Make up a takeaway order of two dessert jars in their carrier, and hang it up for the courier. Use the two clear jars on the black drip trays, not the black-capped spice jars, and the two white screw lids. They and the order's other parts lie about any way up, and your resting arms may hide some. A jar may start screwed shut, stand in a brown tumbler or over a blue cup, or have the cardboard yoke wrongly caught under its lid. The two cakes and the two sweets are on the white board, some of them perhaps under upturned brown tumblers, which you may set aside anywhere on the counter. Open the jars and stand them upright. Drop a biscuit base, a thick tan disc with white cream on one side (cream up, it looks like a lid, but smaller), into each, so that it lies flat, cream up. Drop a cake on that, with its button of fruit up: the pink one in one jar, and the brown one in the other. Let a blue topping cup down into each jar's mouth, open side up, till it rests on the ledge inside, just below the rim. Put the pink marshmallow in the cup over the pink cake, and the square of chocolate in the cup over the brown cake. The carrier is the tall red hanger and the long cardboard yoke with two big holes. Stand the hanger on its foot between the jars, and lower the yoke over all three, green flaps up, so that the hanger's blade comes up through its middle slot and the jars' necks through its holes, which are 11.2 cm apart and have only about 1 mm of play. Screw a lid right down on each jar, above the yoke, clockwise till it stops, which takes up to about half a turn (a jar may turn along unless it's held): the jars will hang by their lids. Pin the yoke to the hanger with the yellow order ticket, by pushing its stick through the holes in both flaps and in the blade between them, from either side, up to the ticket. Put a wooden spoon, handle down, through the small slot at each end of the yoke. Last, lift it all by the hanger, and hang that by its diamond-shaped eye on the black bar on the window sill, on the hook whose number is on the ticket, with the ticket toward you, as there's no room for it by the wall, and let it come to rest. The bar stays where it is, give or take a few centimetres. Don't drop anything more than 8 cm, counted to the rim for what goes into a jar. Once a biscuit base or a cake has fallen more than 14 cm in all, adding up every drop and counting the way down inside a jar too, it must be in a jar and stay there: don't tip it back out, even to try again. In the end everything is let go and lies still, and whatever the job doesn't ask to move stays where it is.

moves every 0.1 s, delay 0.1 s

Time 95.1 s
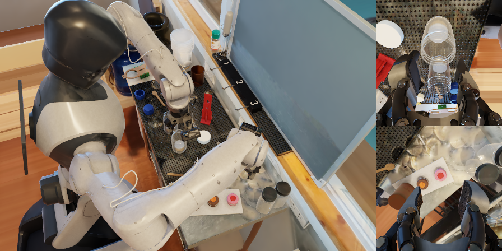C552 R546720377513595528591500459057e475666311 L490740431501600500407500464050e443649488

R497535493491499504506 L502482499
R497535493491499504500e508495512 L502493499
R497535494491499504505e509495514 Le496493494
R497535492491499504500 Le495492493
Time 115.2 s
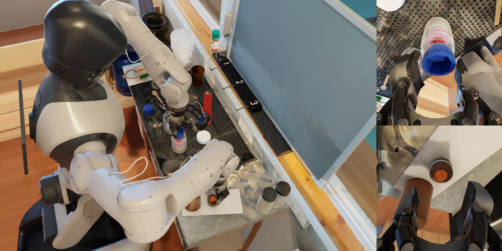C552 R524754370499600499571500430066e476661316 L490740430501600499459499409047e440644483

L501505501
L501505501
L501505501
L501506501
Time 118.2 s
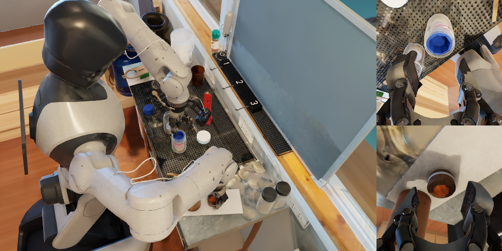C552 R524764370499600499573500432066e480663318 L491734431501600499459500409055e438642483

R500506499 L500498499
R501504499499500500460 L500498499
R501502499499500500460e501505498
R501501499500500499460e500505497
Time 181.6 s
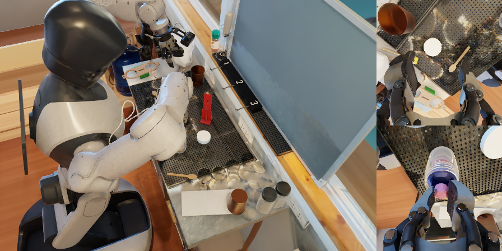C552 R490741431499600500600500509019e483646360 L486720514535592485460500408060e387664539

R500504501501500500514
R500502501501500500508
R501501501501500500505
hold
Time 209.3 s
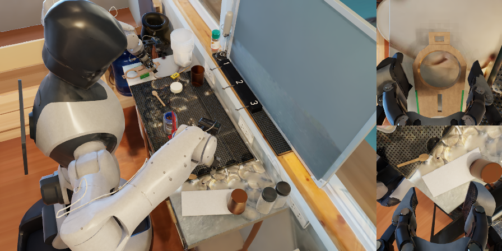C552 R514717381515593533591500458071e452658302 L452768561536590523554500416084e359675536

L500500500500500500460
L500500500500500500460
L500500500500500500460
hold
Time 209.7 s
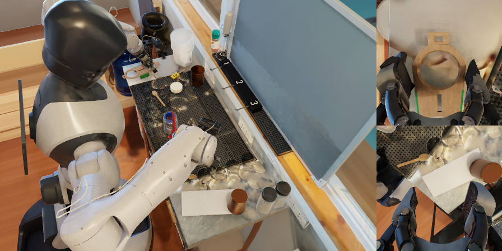C552 R514717381515593533591500458071e452658302 L452768561536590523554500416080e359675536

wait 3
R500484505502500497505 L500484500
R499468509505500495505 L500467500
R498453513506500492510 L503451502
R498446514507500490507 L503446501
R498443515507499489511 L503442501
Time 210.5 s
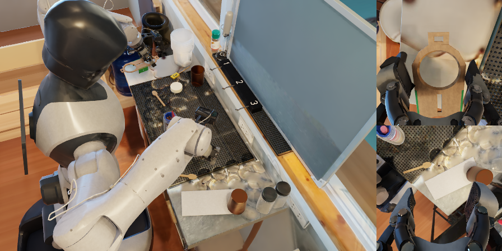C552 R513703386522589540591496458080e449657301 L452755561535591523554500416080e357670533

R498443514507499490508 L503440501e493474485
R497448516508499489511 L503438501e496474486
R497453518509498487507e497504497 L501439502500500500490
R496469519509496488500e502512492 L505451493496500500490
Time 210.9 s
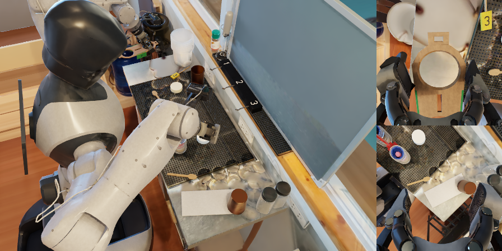C552 R512682392534580549590487459092e445655301 L452732561535591522554500416080e354662529

R496484518509495490500 L509461487494499500490
R495493516509495492500 L509468483492499501490
R495495519510493490500 L512476478490499502490
R495498522512491488500 L515483472487498503490e520486502
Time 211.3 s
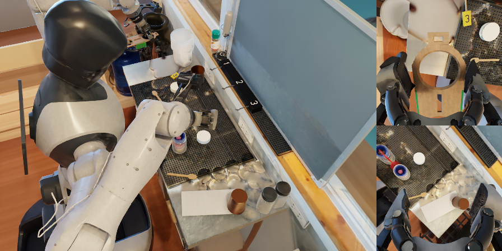C552 R511675399541567562590478463094e446661298 L455716555533593514555493417080e357659529

R493500522512490489500 L516492468485498503490e522483501
R492500522512489490500 L514496470486498504490
R492499522513488490500e521541493 L514500468485498504490
R492500522513488491500e522542495 L515500468485498504490
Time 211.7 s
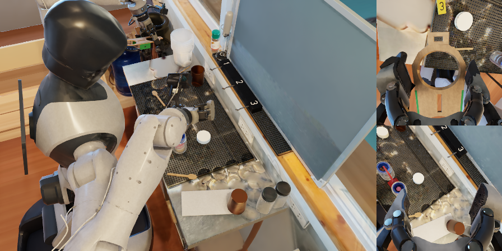C552 R509675408542548577590468471094e451674294 L461713542529596494558478422080e365655530

R492501522513487493500 L515500468485498504490e523488499
R493501522513486494500 L515500468485498504490e523488498
R494501521513486495500 L514500469486498504490
R495503519512487496500 L514500468485498504490
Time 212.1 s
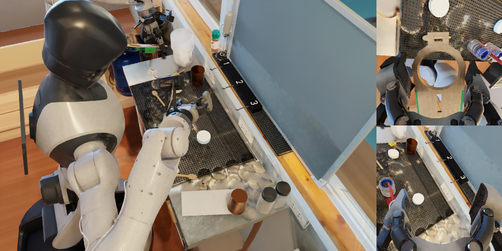C552 R506674417530528591590461482094e457686293 L467713528525593474562464430080e374652531

R495504518511487496500 L515499468485499504490
R496504518511487497500 L515500468485499504490
R498509518511487497500 L515500467485498504490
R498514518510486497500 L515500468485498504490
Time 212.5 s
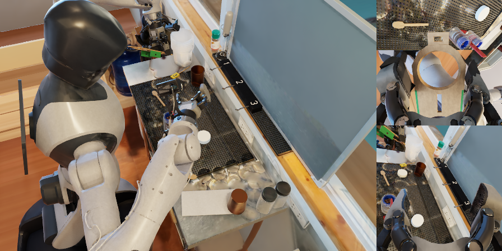C552 R503673424512507599589456492094e460684295 L473713514521586454566453441080e382651532

R498526517509486499500 L515500468485498504490
R499534516508487500500e527486520 L515500468485498504490
R499540514507489501500e530493521 L515500468485498504490
R499539513507490502500 L515500468485498504490
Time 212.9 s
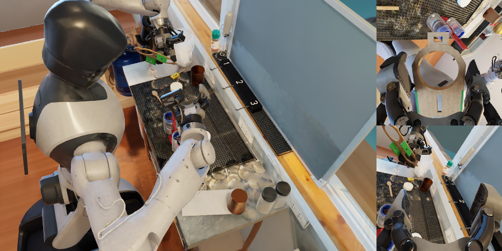C552 R502681431492492599588452503094e468676301 L479712501518575436570445455080e390653533

R498540512506490502500 L514500468485498504490
R498540512505490501500 L514500467485498504490
R497539512506490501500 L515500467485499504490
R497539513506490501500e534515533 L515500467485499504490
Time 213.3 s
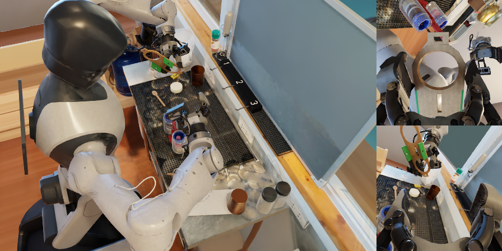C552 R501694435478480596587452510094e481675312 L485712487517560422575441470080e398656534

R497539513506490501500e532521534 L515500468485498504490e519514503
R497537512507491501500 L515500468485498504490e519516503
R498525508503494500500 L515499467485498504490
R499512504 L515500467485498504490
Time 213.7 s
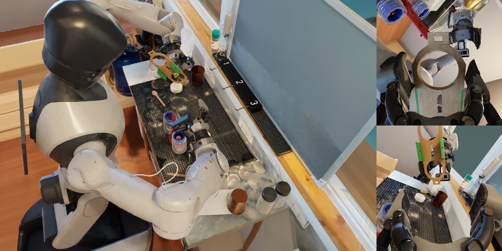C552 R500708439466471590585450516094e492680325 L492711474516542411579440486080e406660534

L514500467485499504490
L514500467485499504490
L515500467485498504490
Re499505496 L514500467485498504490
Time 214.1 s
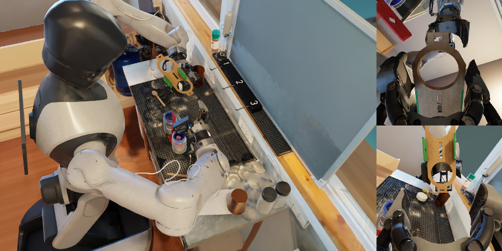C552 R500709440465472589585450517094e493682327 L498711461517523404582443502080e415665533

Re499505496 L508501480491499502490
L507501483492500502490e511514499
L510499481491499502490e513516498
L509501480491499502490
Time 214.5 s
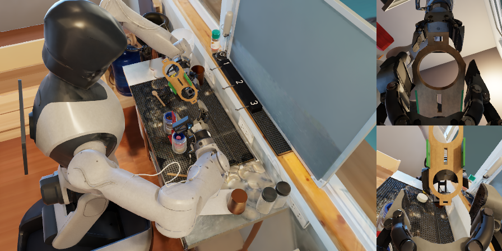C552 R499709440465471589585450518094e493683326 L502711452519509402584447511080e422670532

L505501488494499501490
L502506495
L502509498
L502509498
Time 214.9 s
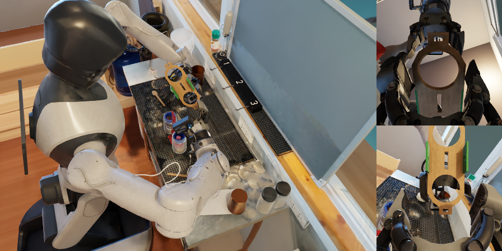C552 R500709440465471589585450517094e493683326 L504713447520502402585449516080e425674531

L501508498499500500490
L501506498
L501505499
L501504499
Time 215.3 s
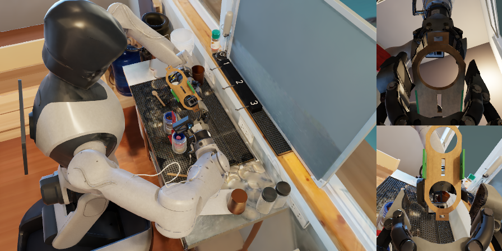C552 R500709440465471589585450517094e493683326 L504716447520502402585450516080e427676531

L500505499
L500505499499500500490
L501504500
L501502500
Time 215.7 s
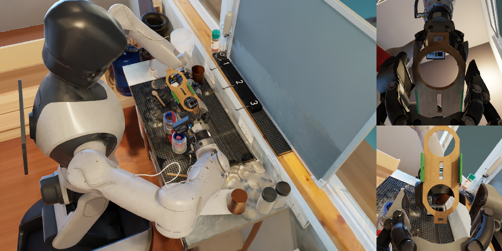C552 R500709440465471589585450517094e493683326 L504718446520501402585450517080e427677530

Re499504497
Re499504497
hold
hold
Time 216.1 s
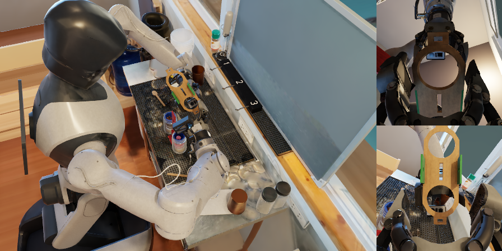C552 R500709440465472589585450517094e493684325 L505718446520501402585450517080e428677530

hold
R496496511500500501500
R492492519
R490492517
R492494515
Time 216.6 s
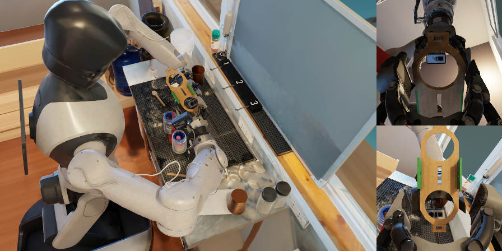C552 R498708444466471590585451517094e494683327 L505718446520501402585450517080e428677530

R494495514500499501500
R492495513
R494497510
R495497508e502504503
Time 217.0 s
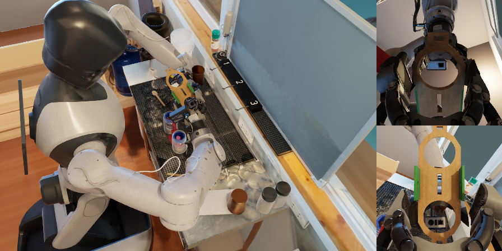C552 R496706449465471589586451518094e495683330 L505718446520501402585450517080e428677530

R496498507e502504502
R496497505
R497498505
R496498506
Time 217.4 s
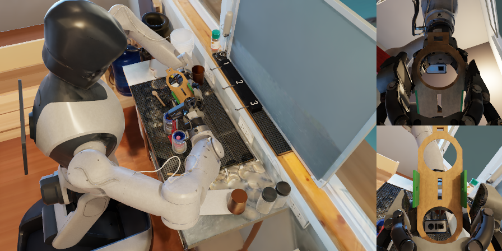C552 R495705451465471589586451518094e496683331 L505718446520501402585450517080e428677530

R496498506
R497498504500500501460
R498499502500500501460
R499499501501500500460
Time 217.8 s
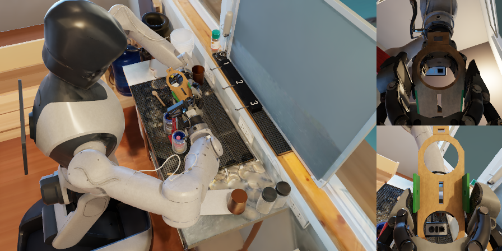C552 R494704453465471589586452518082e496683332 L505718447520500402585450517080e428677530

R499499501501500500460
R500499501500500500460
hold
R500498501
R499498501
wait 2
L499500499500500500518
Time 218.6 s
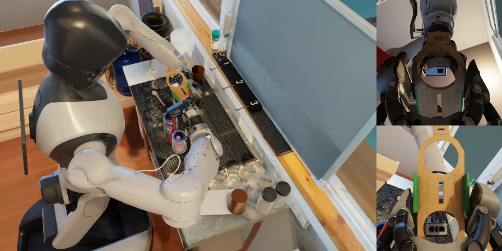C552 R494705453465471589586452518082e496683332 L505718447520501402585450517080e428677530

L499500499500500500518
L499500499500500500515
hold
hold
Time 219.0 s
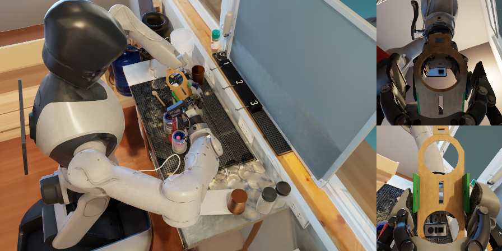C552 R494704453466471589586452518082e496683332 L504718446520501402585450517096e427677530

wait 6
R500504496493501501490 L498500513
R499507491486501502490 L496500526
R499506487484502502490 L495501535
R499505487483503501490 L494502536501500500500
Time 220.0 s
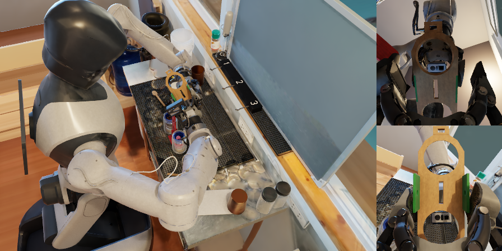C552 R493707451467483593587457523082e493679328 L503718453519500402585450517096e425677532

R499505487483503501490 L492504526507503495500
R499504487483502501490 L490506516512505490500
R499505487483502501490e484493481 L488504509513506487500e489496505
R499504488483503501490e484494483 L488505509513506488500e488497505
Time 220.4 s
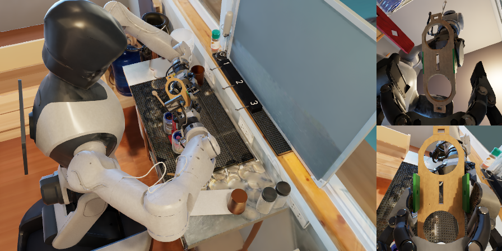C552 R493710447470508595589466531082e487673320 L499720461514510402580440505096e421676534

R499503488483503501490 L488504507512506488500
R498504488483502501490 L488504507512506488500
R498505488483502501490 L489504509513506488500
R498506488483501501490 L489505510513506488500
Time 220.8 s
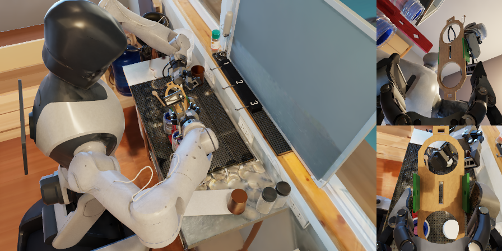C552 R492713442473531591591478535082e481669316 L494722465509527404568428486096e417673535

R497506488482501500490 L490505511513506488500
R499507488482502500490 L491505511513507489500
R498507488482502500490e492481507 L492505513513507488500
R498508488482502501490e493482509 L492505513512507488500e488495503
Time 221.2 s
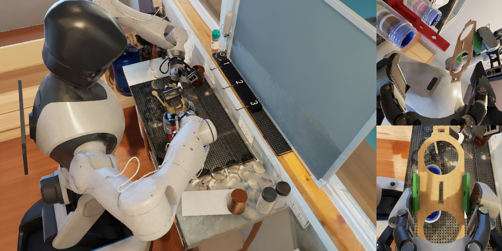C552 R491716437474554580592489537082e477660318 L490724469506544410552422465096e413669536

R498505489483501501490 L493504515512506489500
R499506489482501500490 L494503515513507488500
R501504493489501500490 L495502516513507488500
R502502498497500499490e500499502 L495503516513507489500
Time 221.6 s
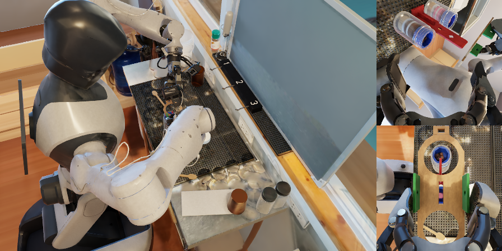C552 R489718433474571566593500537082e475652323 L487726475506559419533423446096e409666536

R502501499e503506497 L496502518513507489500
L496501518513507489500
L497501519513507489500
L498501520513508489500
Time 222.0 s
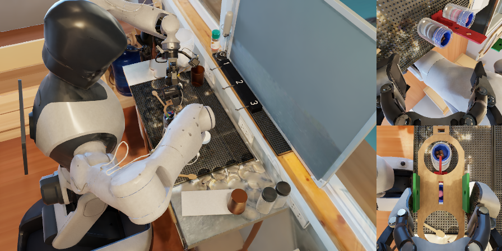C552 R489718432474572565593500537082e475652323 L485727482509572431514431429096e404663536

L499499521513508489500
L499498521513507490500
L500497521513507490500
L500497521513508490500
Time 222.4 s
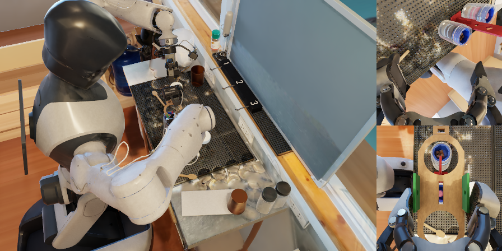C552 R490718432474572565593500537082e475652323 L484727491514582445495445417096e400661536

Re503506496 L501496521514508490500
Re504507496 L501495522514507490500
L502493522514507490500
L502492522514507490500
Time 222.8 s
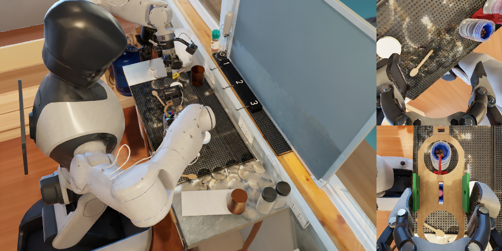C552 R490718432474572565593500537082e476653322 L485725500521590461478465409096e395659536

L502492520512507491500
L502493518510506493500
L502494515509504495500
L501497508505502497500
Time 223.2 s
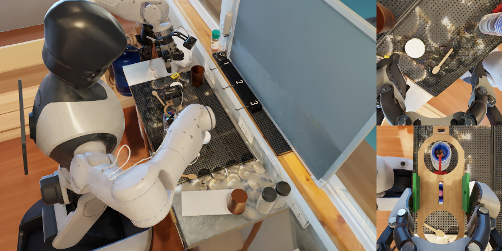C552 R490718432474572565593500537082e476654322 L486722508529592474466484407096e391659536

L500498506504502498500
Re503506497 L500498508504502498500
Re503506497 L501498507504502497500
L500499506504502498500
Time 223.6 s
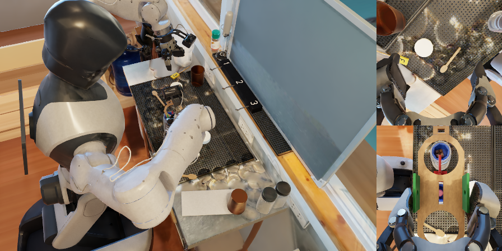C552 R490718432474572565593500537082e476654322 L486721511532593479463492408096e389659536

L500499505503502498500
L500499506503502498500
L500499506503501498500
L500499505503501499500
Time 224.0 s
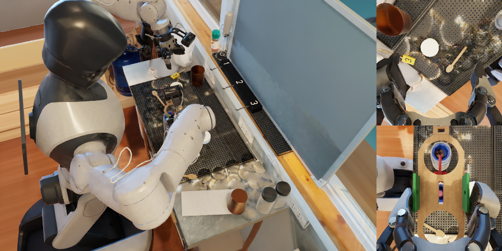C552 R490718432474572565593500537082e476655321 L487720513534592482460497408096e388659537

L500499503
hold
Re502504498
Re502504498
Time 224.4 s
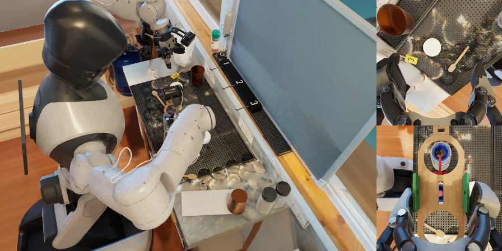C552 R490718432474572565593500537082e476655321 L487720514535592484459499409096e387659537

hold
hold
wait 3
R494500512
R489500525
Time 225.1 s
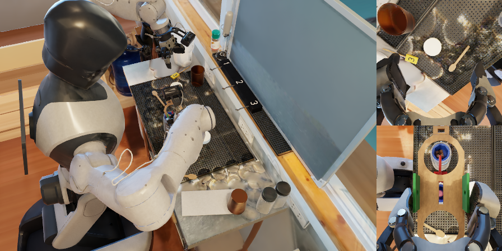C552 R490718433475572565593500536082e477656322 L487720514534592484459499409096e387659536

R485501530
R485502528501499500490e511496521
R490506517e509502511
R494509506
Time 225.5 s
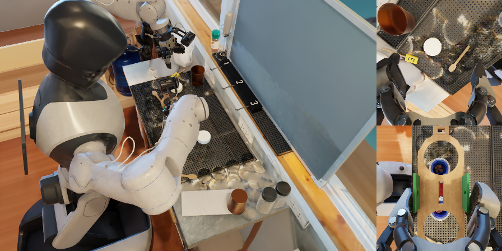C552 R486719443475571566593499536082e480653329 L487720514534592484459499409096e387659536

R498511501
R498511501
R498516501
R498520501
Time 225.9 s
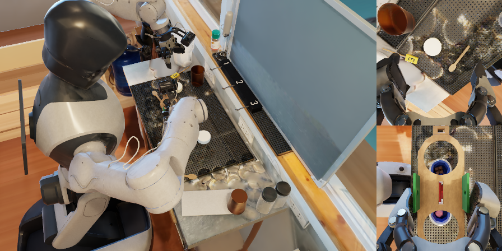C552 R485723444475571566593499536082e482655330 L487720514534592484459499409096e387659536

R497524500
R497522500
R497519500e509513500
R498511500e506510499
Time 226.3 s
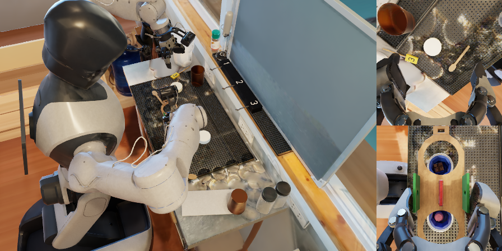C552 R485731444475571566593499536082e485658331 L487720514534592484459499409096e387659536

R498509500
R499509500
R498509501
R498508500
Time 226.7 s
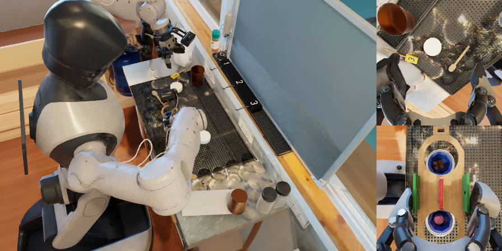C552 R485735444475571566593500536082e487661331 L487720514534593484459499409096e387659536

R498507500
R498506501
R498506501
R498507500
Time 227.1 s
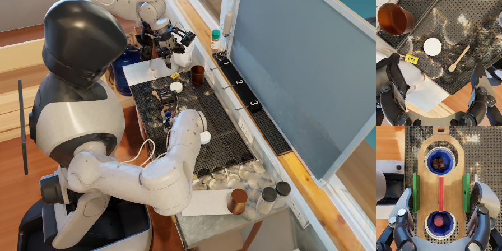C552 R485737444475571566593500536082e488662332 L487720514534592484459499409096e387659536

R498504500
R498502501
R498500501
hold
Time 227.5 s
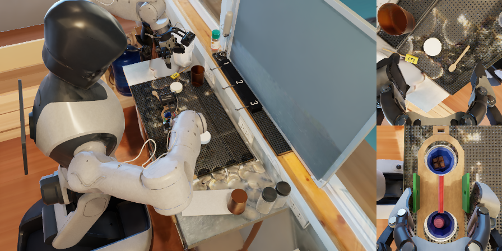C552 R485739444475571566593500536082e488662332 L487720514534593484459499409096e387659536

hold
hold
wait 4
R500501500498501498490
R500501500496501498490
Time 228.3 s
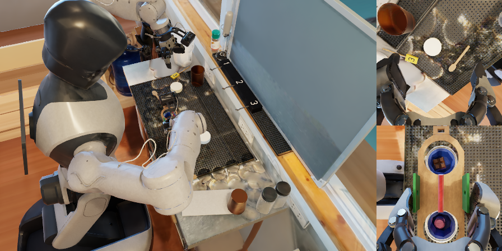C552 R485739445475571566593500536082e488662333 L487720514534593484459499409096e387659536

R499502500495499498490
R500501501495499497490
R500503500497500498490
R501504500
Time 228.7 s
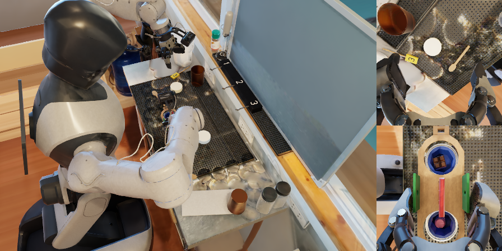C552 R484739445477575562593499536082e488659335 L487720514534593484459499409096e387659536

R500505499
R500505499
R500504499
R500504499
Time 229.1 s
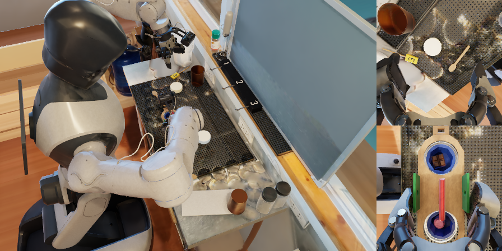C552 R484741445478576561593498536082e488660336 L487720514534593484459499409096e387659536

R500504499502500501490
R500506499504500502490
R500507498504500503490
R500507498504501503490
